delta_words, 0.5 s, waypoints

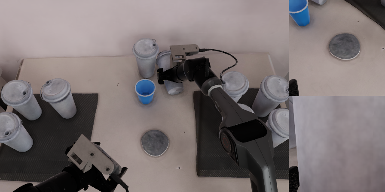R 75 819 572, -25 85 47, 96 17 21, 93. L -108 647 208, 50 66 56, 74 0 -67, 93. Camera 848, -3 86 52, 100 3 0

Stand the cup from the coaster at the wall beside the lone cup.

R left 1 up 8 away 4 tipaway 1 open 1 L right 0 tipaway 0 open 1
